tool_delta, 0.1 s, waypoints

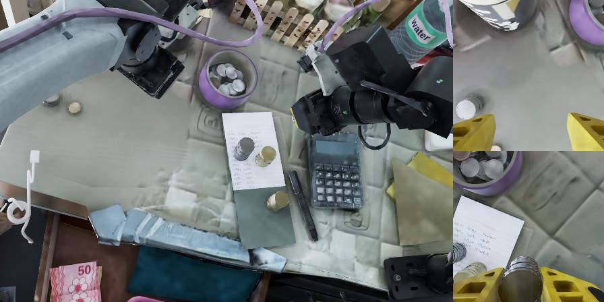R 311 617 306, -21 93 32, 85 1 53, 25. L 44 612 344, 19 93 33, 82 3 -57, 55. Camera 722, 26 91 32, 96 -27 0

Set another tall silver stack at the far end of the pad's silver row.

R528465501492509514475 L492458496494499506501
